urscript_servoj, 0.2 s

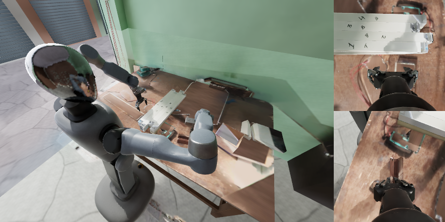R joints -103 -20 49 96 18 11 -63, 377 -425 50, -6 13 -99, 94 35 -1, 16. L joints 115 67 -56 -96 -75 17 35, 471 119 47, 0 -21 -98, -100 1 -1, 103. Camera -119 -527 874, 59 37 -72, 53 -85 0
servoj([-1.7942, -0.3496, 0.8623, 1.6758, 0.3075, 0.1908, -1.1082]) # right
rq_move(215) # right
servoj([2.0116, 1.1737, -0.9809, -1.6716, -1.3164, 0.2961, 0.6127]) # left
rq_move(0) # left

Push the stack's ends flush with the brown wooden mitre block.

servoj([-1.7948, -0.3498, 0.8625, 1.6722, 0.3081, 0.1939, -1.1082]) # right
rq_move(255) # right
